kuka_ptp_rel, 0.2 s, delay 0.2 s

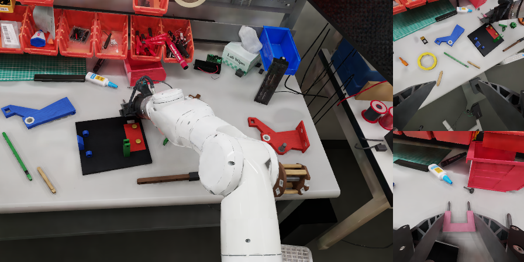R joints 19 -94 -69 -56 153 10 5, 697 37 10, 62 36 -70, 50 -86 0, 56. L joints 90 66 -67 -91 -105 41 -63, 382 382 251, 25 -22 -94, -35 -93 12, 82. Camera -15 -8 858, 60 -15 -79, 0 -98 18

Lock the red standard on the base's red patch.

R: PTP_REL {A1 0.58, A2 0.13, A3 0.06, A4 -0.32, A5 0.04, A6 0.36, A7 0.03}
R: GRIP(14.6)
